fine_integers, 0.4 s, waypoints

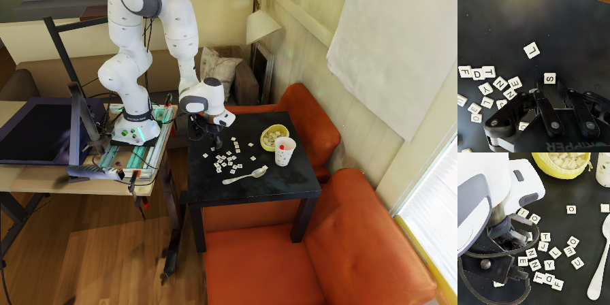R 340 -49 14, 0 0 -100, -36 93 0, 31. Camera 445 -964 888, -3 71 -70, 100 5 0
33960,-4925,1367,5735,-30880,49,3138

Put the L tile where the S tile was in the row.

32571,-6312,4433,8422,-30250,-10,3146
